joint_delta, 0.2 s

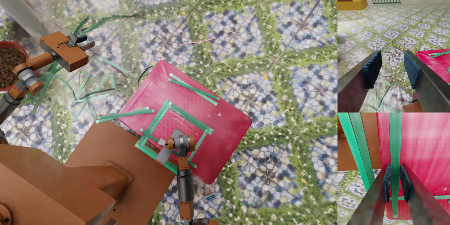R joints 117 -81 -127 -89 23 106 -50, 308 -175 38, 0 -1 -100, 100 -3 0, 14. L joints -78 -82 114 -135 15 66 -16, 486 337 261, 84 -12 -53, -15 -99 -1, 35. Camera 241 -193 1164, 18 10 -98, 53 -85 2

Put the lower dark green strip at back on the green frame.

R496501500503499491501486 L500500500500500500500499
